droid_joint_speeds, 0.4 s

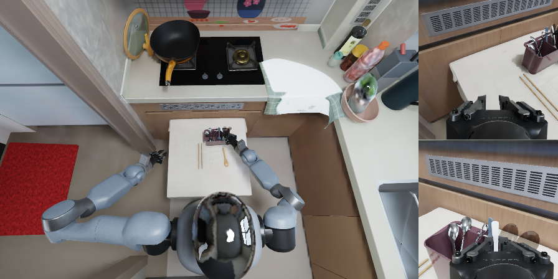R joints -43 62 -14 69 32 2 -6, 601 -90 131, 77 50 -40, 54 -84 0, 10. L joints 8 -7 67 -108 -71 3 -4, 437 300 215, 62 -35 -71, -49 -87 0, 23. Camera 64 31 1416, 35 -2 -94, -3 -100 1

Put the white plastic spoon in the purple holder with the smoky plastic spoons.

[0.01, 0.03, -0.01, -0.07, -0.01, 0.05, -0.02, 1.00, 0.00, 0.00, 0.00, 0.00, 0.00, 0.00, 0.00, 0.77]
